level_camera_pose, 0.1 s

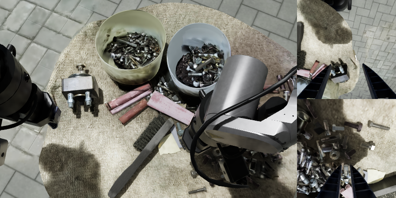R 122 751 179, 0 100 0, -90 0 -44, 18. L -217 623 192, 0 100 0, -98 0 21, 69. Camera 767, 0 94 35, 100 0 0
R530688295500600500410500456018 L446656298500600500402500521069

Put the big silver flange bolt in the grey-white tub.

R530688295500600499410499456000 L446656298500600500402500521070
